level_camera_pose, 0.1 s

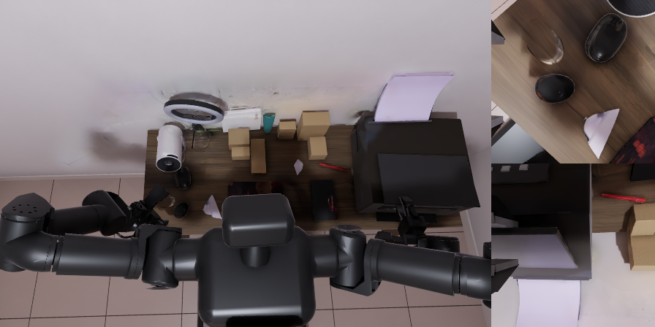R 538 1098 233, 4 43 90, 2 -90 43, 32. L -327 1202 210, 18 97 18, 72 0 -69, 72. Camera 1332, 0 95 33, 100 0 0
R634774308504543590502410543032 L418801302518597518572500431072

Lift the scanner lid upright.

R634763314503544590501410544032
